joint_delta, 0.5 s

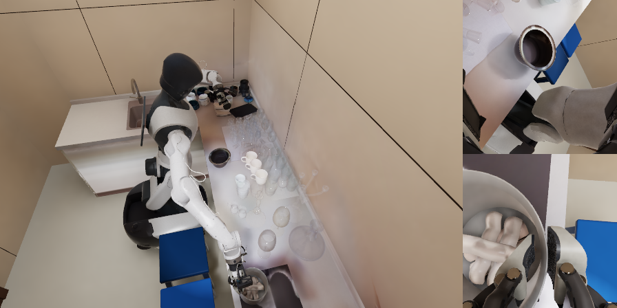R joints -25 0 -5 -47 49 30 7, 196 -930 94, 6 -74 -67, -100 -8 0, 11. L joints 52 -6 -61 -112 -44 -15 -62, 354 207 312, 13 -85 -51, -50 -50 71, 119. Camera 95 -1186 1348, 15 66 -74, 98 -22 0

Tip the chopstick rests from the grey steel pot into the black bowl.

R500500500500500500500489 L501502497508494490497501
